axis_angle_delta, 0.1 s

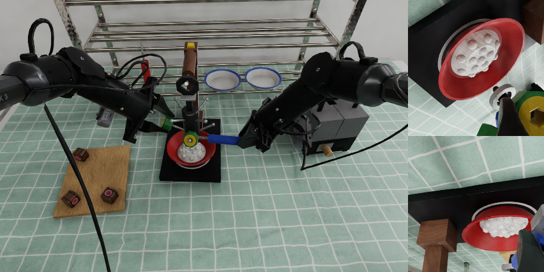R 386 -70 107, 15 52 -84, -96 27 0, 20. L 422 107 134, 27 -57 -77, 77 -36 53, 32. Camera 0 29 528, 69 -2 -72, -3 -100 -1

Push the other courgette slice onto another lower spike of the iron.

right position: 0.1 0.0 0.0; rotation: 0.26 0.93 0.26 0.2; gripper: 0.0
left position: -0.1 -0.7 -0.5; rotation: -0.70 0.15 0.70 0.5; gripper: 2.6
